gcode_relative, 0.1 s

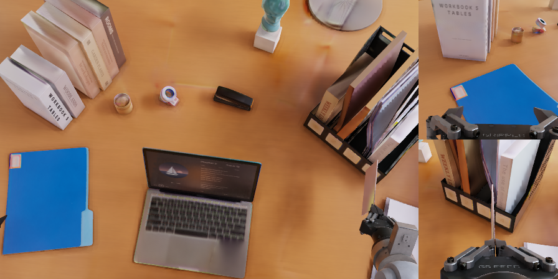R 353 -503 213, 70 -9 -71, -13 -99 0, 2. L 291 452 152, 73 -32 -60, -38 -92 3, 102. Camera 58 -128 1302, 37 3 -93, 8 -100 0

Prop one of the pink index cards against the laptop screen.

T1 G91 G1 X-9.8 Y13.6 Z-3.2 A-0.2 B0.2 C4.5 S0.0
